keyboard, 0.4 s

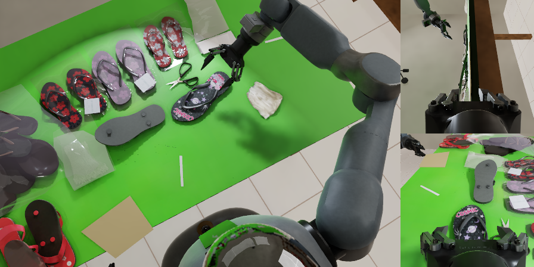R 33 1089 475, -61 64 -47, -61 0 80, 88. L -267 1196 -87, 14 -1 99, -1 100 1, 35. Camera 1200, 0 96 27, 100 0 0

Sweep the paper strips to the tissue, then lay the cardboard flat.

L> d3 r1 w6
